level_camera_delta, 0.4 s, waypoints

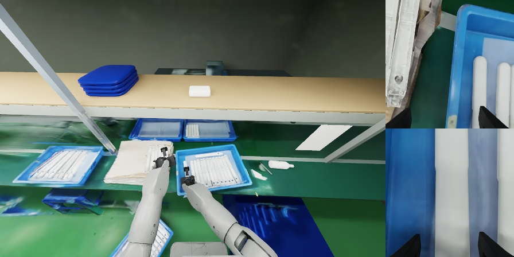R -38 944 373, -10 87 49, 98 1 18, 47. L -162 777 442, 6 83 56, 96 -21 20, 55. Base. Camera 981, 0 70 71, 100 0 0

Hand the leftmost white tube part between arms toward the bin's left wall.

R502511501500500499501 L500500500500500500501 B500500500
